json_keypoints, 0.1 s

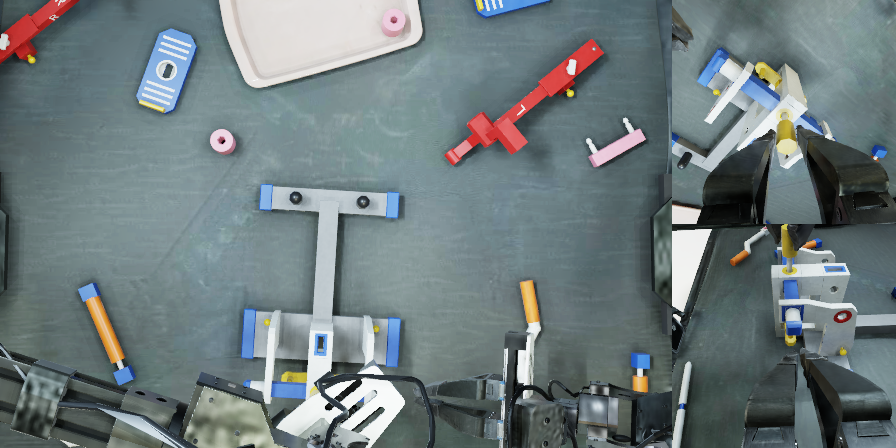R -149 -99 96, 6 94 -34, 100 -7 -1, 0. L -145 12 143, 1 -1 -100, -64 77 -1, 15. Camera 3 6 871, 3 -2 -100, 0 -100 2
{"right": {"points": [-156.1, -211.2, 136.5, -159.1, -97.9, 95.8, -139.2, -99.2, 95.6]}, "left": {"points": [-146.8, 13.4, 262.9, -156.5, 25.7, 142.7, -134.4, -1.1, 143.2]}}

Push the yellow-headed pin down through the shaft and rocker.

{"right": {"points": [-155.9, -211.0, 136.7, -159.0, -97.7, 96.0, -139.1, -99.0, 95.8]}, "left": {"points": [-146.5, 12.7, 251.7, -152.0, 20.0, 131.7, -139.3, 4.6, 131.8]}}
